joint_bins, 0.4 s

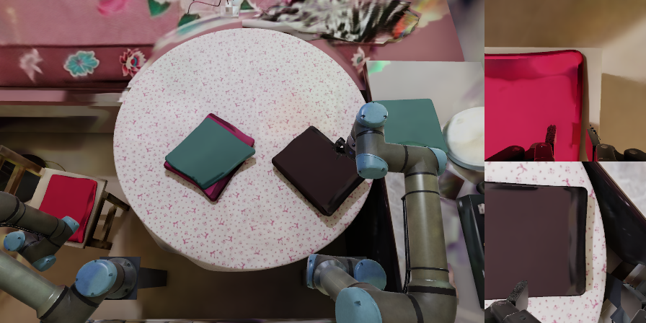R joints 83 -104 105 -86 -98 -140, 370 -404 297, -12 -12 -99, -71 -68 17, 88. L joints 142 -31 129 -193 -99 -26, 185 853 -257, 16 -4 -99, -97 19 -16, 31. Camera -2 0 1355, 34 -2 -94, 0 -100 2

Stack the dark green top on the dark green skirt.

129 129 127 128 130 131 254 128 126 129 129 128 128 206
